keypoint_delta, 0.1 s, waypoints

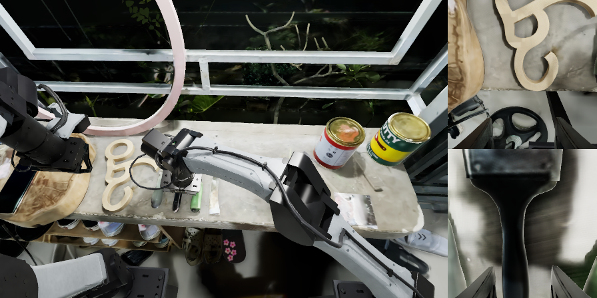R -150 610 274, -23 97 5, 97 23 -5, 41. L -355 436 257, -6 99 15, 100 7 -6, 48. Camera 629, -3 83 56, 100 4 0

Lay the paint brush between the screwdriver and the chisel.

R509402484498495531506497533 L500500500505501499496501499
